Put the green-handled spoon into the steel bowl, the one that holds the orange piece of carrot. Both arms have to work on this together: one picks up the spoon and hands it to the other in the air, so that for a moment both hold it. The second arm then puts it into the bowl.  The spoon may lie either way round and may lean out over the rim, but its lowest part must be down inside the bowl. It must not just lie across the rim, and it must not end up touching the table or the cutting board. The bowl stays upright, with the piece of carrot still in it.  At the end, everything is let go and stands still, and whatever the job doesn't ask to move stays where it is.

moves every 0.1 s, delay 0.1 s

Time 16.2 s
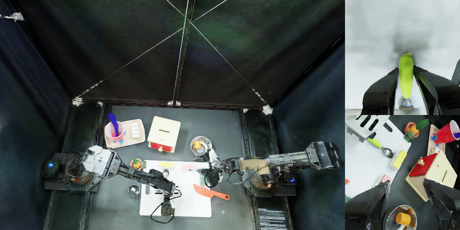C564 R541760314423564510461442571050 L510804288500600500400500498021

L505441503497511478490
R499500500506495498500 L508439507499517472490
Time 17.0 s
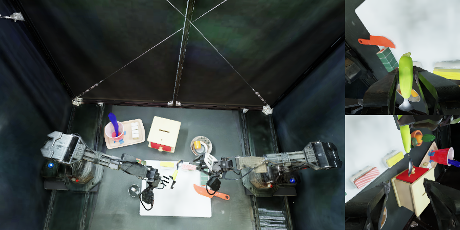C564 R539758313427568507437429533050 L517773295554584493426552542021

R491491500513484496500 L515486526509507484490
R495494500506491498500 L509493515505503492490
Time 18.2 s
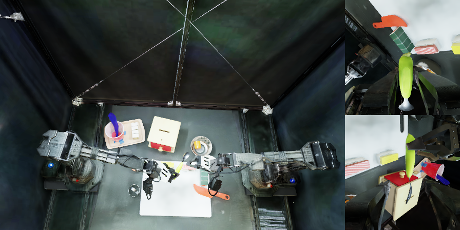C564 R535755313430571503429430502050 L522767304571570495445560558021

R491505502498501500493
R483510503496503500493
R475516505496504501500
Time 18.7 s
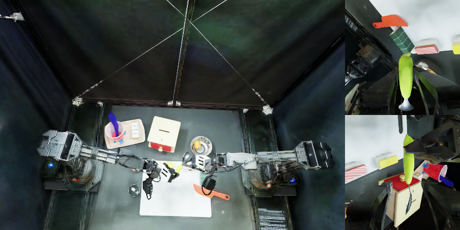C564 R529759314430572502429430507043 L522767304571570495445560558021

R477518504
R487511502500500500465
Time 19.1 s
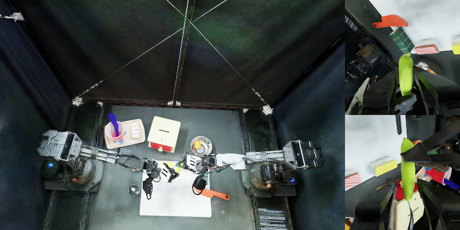C564 R522765314430572503429430510022 L522767304571570495445560558021

R500499501500500501493
R500500501500500500493
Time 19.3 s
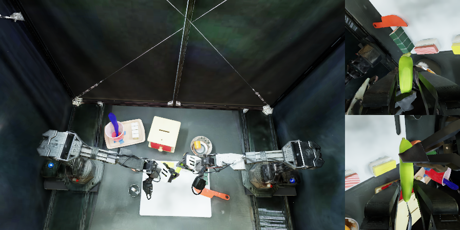C564 R522765314430571503429430510015 L522767304571570495445560558021

R500499501500500500494
hold
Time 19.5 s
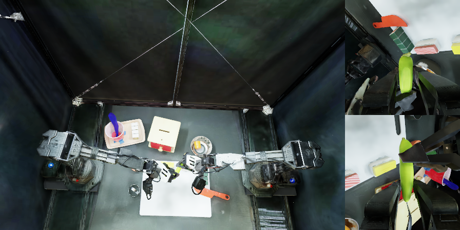C564 R522765314430571503429430510015 L522767304571570495445560558021

hold
hold
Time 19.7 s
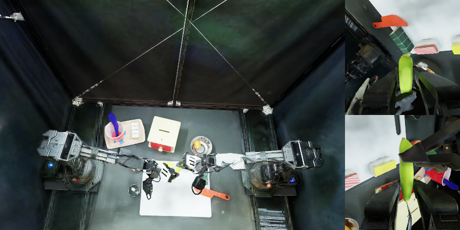C564 R522765314430571502429430510015 L522767304571570495445560558021

hold
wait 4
L500501499500500500525
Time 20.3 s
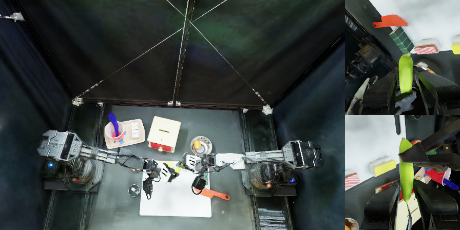C564 R522765315430571503429430510015 L522767304571570495445560558021

L500500499500500500525
L500501499500500500518
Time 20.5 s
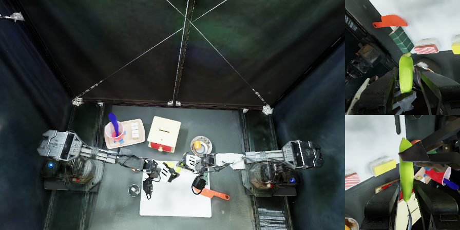C564 R522765315430572503429430510015 L522767304571570495445560558034

hold
hold
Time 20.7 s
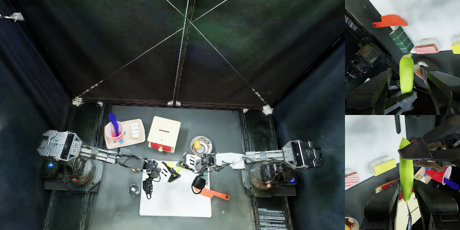C564 R522765315430572503429430510015 L522767304571570495445560558044

hold
hold
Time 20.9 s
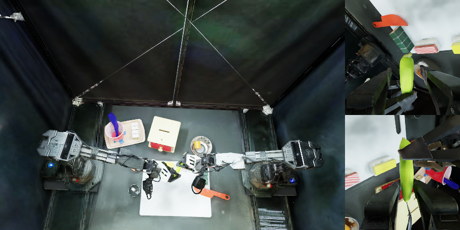C564 R522765315430572503429430510015 L522767304572570495445560558044

R507497503501500498490 L494495500
R515495507502500495490 L489491501
R529497520503504491490 L477483501500500501515
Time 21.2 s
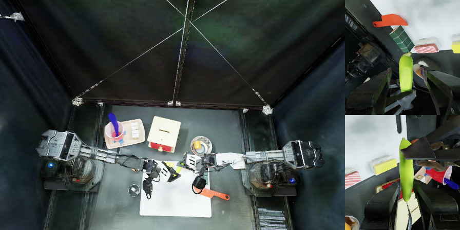C564 R523765315431573503428431509015 L521766304572569495445561558044

R538498531503507489490 L469477502500501501515
R546504540502510487490 L463476501500501501511
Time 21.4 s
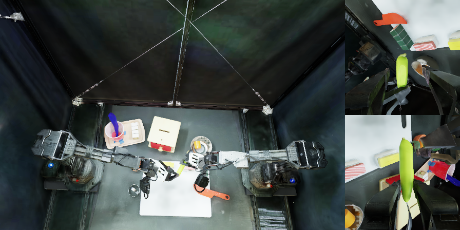C564 R526764317434575505426434509015 L519764305572569495445561557050

R550509542501511486490 L462478502
R551514543500512485490 L469486501
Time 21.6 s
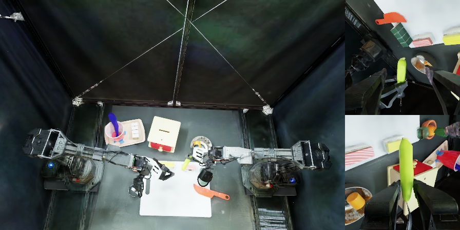C564 R533763324439579510422438512015 L513758305572569495446561557060

R551516542500513485490 L476494500
R550521541498514483490 L486500499
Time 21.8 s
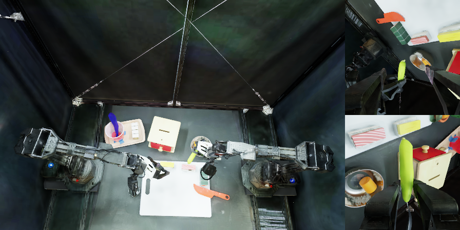C564 R543764334448584515418446519015 L506754305572569495446561557061

R550525540497514481490 L493504500
R545530535495512477490 L498505500
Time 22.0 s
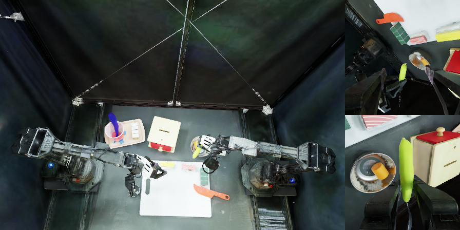C564 R551766341458589519415454527015 L504753305572569495446561557061

R539536529493510475490 L499506499
R525530518493506479490 L499504500
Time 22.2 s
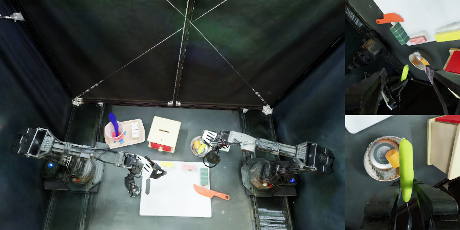C564 R559771348471594519412466534015 L504753305572569495446561557061

R514524509494503483490 L499505500
R506514502496500490490 L499504500
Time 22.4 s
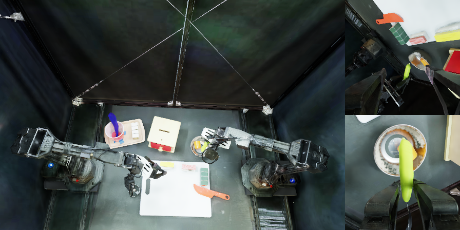C564 R563776351483597516410478539015 L504753305572569495446561557061

R504508500498499495490 L500504500
R503505500 L500503499
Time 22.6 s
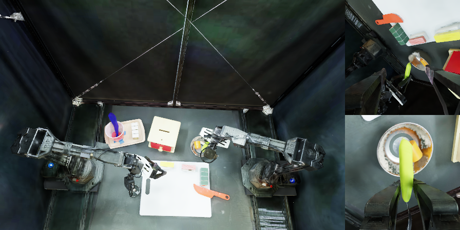C564 R564777351488598514410483539015 L504754305572569495445561557061

R502505500 L500502500
R502505500
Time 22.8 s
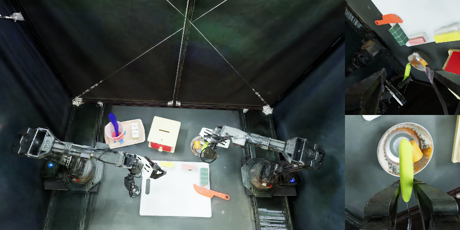C564 R564777351488598514409483539015 L504754305572570495445561557061

R502504500
R502503500
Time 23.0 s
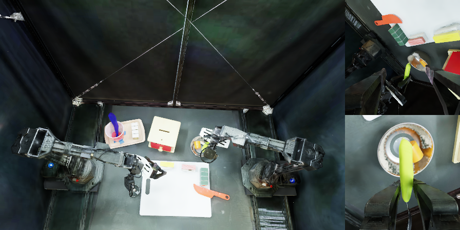C564 R564778351488598514409484539015 L504754305571570495445561558061

R502502499
R502502500
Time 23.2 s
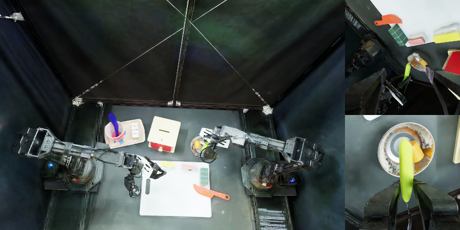C564 R564778351489598514409484539015 L504754305571570495445560558061

R502501499
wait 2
R499508504
R498516508
R498526508
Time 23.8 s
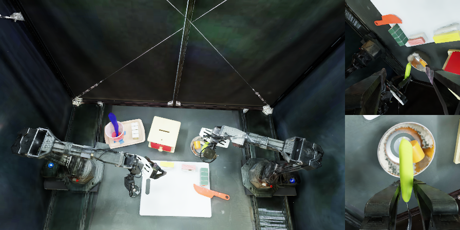C564 R563779352489598514409485538015 L504754305571570495445560558061

R499533506
R500533502
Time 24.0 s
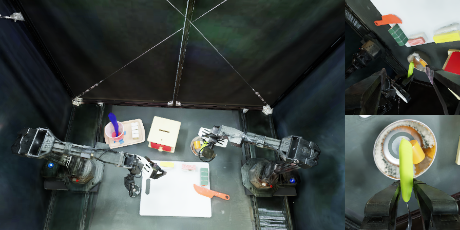C564 R563784353489598513409485539015 L504754305571570495445560558061

R501530500
R502523500
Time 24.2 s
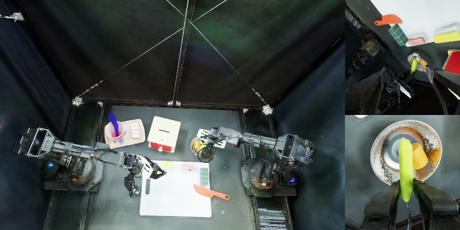C564 R563788354489598513409485538015 L504754305571570495445560558061

R502518499
R502511500
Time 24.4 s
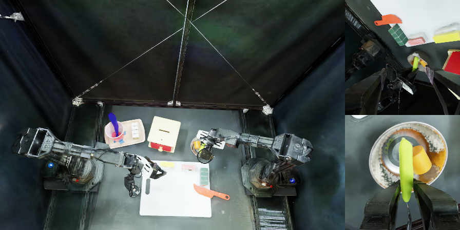C564 R563793354489598513409485538015 L504754305571570495445560558061

R502506499
R502503499
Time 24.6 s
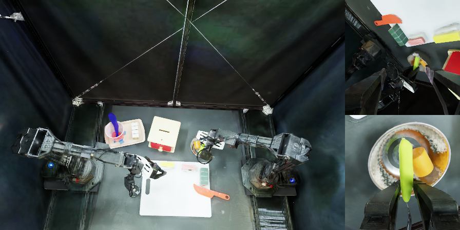C564 R563795354489598513409485538015 L504754305571570495445560558061

R502502499
R502502499
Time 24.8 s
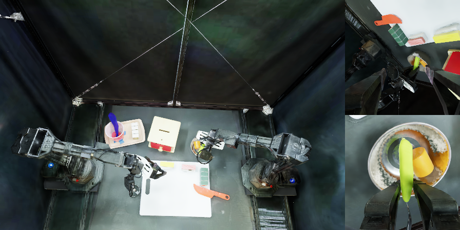C564 R563795354489598513409485538015 L504754305571570495445560558061

R502502499
R502501499
hold
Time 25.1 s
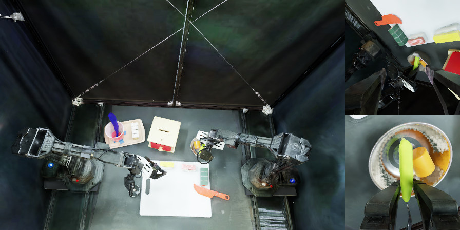C564 R563795354489599513409485538015 L504754305571570495445560558061

hold
hold
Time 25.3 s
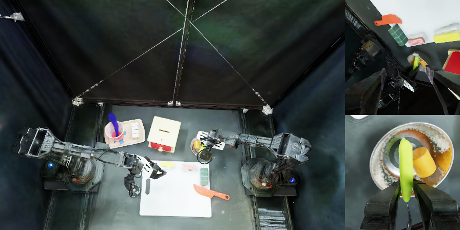C564 R563795354489599513409485538015 L504754305571570495445560558061

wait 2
R500499500501500500520
R500500500500500500520
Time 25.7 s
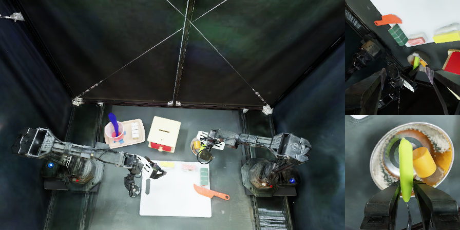C564 R563795354490599514409485539017 L504754305571570495445560558061

R499500500500500500515
hold
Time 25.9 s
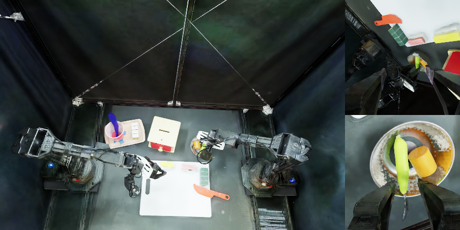C564 R563795354490599514409485539033 L504754305571570495445560558061

hold
hold
